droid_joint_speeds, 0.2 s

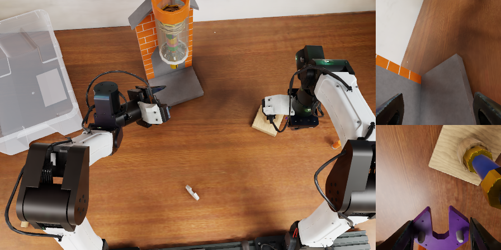R joints -6 103 80 -67 5 -89, 329 -290 100, -2 -7 -100, 99 -11 -1, 47. L joints -9 108 49 31 46 68, 421 62 103, 48 -81 -34, -73 -16 -67, 60. Camera 23 29 893, 37 -3 -93, -8 -100 0

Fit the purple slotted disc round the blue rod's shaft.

[-0.03, 0.16, 0.17, 0.01, -0.02, -0.16, 0.63, 0.00, 0.00, 0.00, 0.00, 0.00, 0.00, 0.40]
